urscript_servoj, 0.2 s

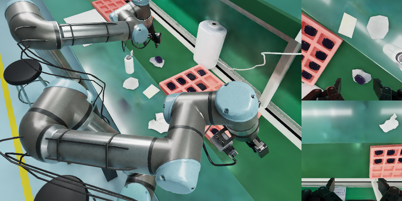R joints 44 -127 110 -95 -71 -41, 370 -326 417, 48 -2 -88, 2 100 -2, 87. L joints 90 -100 114 -119 -85 -36, 471 414 252, 25 9 -96, -59 81 -8, 66. Camera -53 -460 1011, 32 54 -78, 86 -51 0
servoj([0.7648, -2.2194, 1.9266, -1.6555, -1.2371, -0.7194]) # right
rq_move(2) # right
servoj([1.5697, -1.7452, 1.9956, -2.0780, -1.4840, -0.6287]) # left
rq_move(62) # left

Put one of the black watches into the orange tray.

servoj([1.6890, -1.4368, 1.8783, -2.1520, -1.5160, -0.8789]) # left
